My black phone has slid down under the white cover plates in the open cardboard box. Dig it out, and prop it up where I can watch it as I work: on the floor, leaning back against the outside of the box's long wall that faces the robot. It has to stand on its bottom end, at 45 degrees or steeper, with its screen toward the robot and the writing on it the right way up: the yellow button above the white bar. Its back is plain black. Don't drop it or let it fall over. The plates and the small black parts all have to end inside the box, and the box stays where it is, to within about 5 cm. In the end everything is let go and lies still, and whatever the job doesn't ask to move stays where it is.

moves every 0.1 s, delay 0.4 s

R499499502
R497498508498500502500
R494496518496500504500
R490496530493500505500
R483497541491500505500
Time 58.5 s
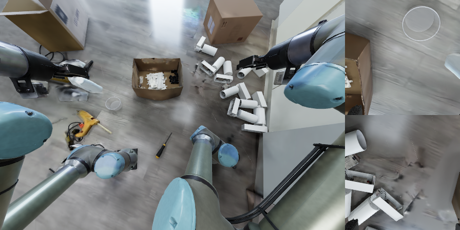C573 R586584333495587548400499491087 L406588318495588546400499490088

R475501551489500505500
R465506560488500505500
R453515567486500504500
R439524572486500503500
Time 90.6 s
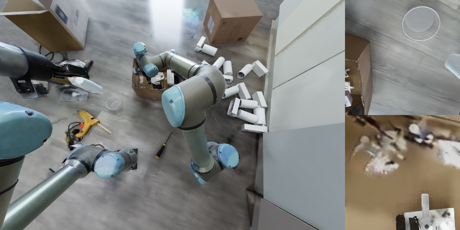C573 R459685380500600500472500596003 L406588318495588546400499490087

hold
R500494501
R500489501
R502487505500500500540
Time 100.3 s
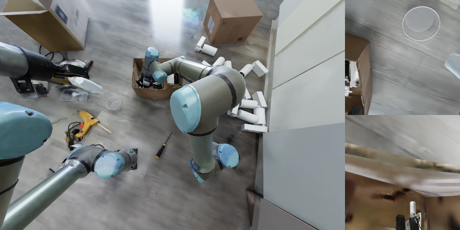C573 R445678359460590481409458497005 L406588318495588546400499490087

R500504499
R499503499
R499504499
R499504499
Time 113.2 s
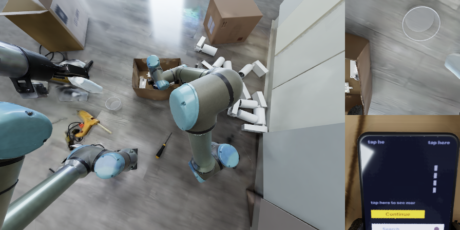C573 R473690380494598519404500472078 L406588318495588546400499490087

R500482500
R499487501
R499492502
R499496502
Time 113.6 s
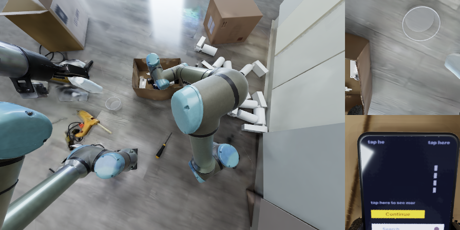C573 R474685379494598519404500472078 L406588318495588546400499490087

R500497501
R499497501
R499497501
hold
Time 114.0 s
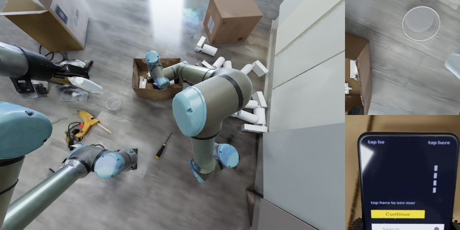C573 R474682379494598519404500472078 L406588318495588546400499490087

hold
hold
hold
R500498500501499499490
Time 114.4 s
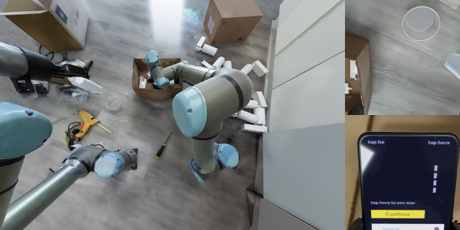C573 R474681379494598519404500472078 L406588318495588546400499490087

R500493499503495499490
R500485498505490497490
R500477496507485496490
R499469494510480494490
R500463492512476493490
R500459490513474491490
R502455489514473490490
R502453487515472488490
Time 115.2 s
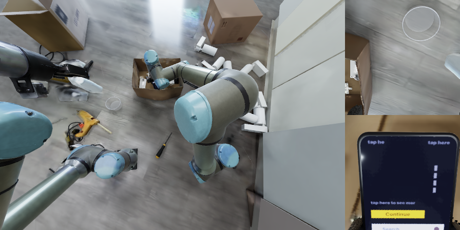C573 R473675378495597526409506460078 L406588318495588546400499490087

R504451485516471487490
R504451483516472485490
R506451482516473485490
R506454481515475484490
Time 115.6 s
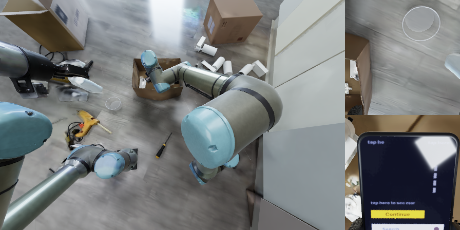C573 R474660375494591540428524435078 L406588318495588546400499490087

R508457481514478485490
R508462482513481485490
R508467484511484487490
R507474486509486489490
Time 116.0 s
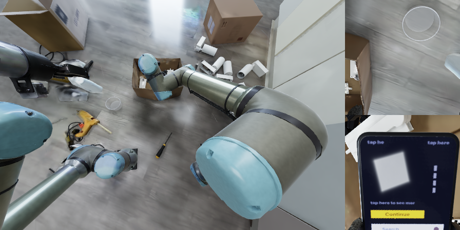C573 R475641369493583556461549422078 L406588318495588546400499490087

R505480489507490492490
R503489493504494495490
R501496497502498497490
hold
